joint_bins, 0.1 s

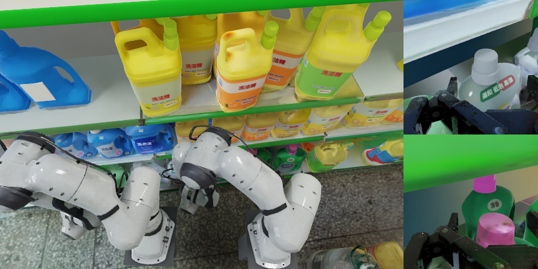R joints 62 65 3 -119 -93 95 1, 384 -21 -103, 90 -41 -14, -41 -91 2, 88. L joints 79 47 4 -143 -78 111 10, 227 444 -60, 85 -40 -35, -43 -90 -1, 87. Camera -183 47 1138, 49 1 -87, 3 -100 1

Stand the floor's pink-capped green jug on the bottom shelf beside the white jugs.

128 129 128 129 128 128 128 254 128 128 128 128 128 128 128 255
